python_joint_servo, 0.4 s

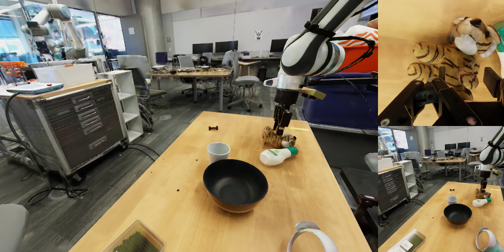R joints -53 23 12 -126 4 146 -57, 419 -339 70, 4 13 -99, -19 97 12, 50. Camera 482 349 394, 40 -81 -43, -90 -42 -5
arm.servo_j([-0.925, 0.400, 0.203, -2.202, 0.078, 2.550, -0.988])
arm.gripper.move(0.050)

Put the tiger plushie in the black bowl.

arm.servo_j([-0.925, 0.394, 0.203, -2.204, 0.077, 2.548, -0.986])
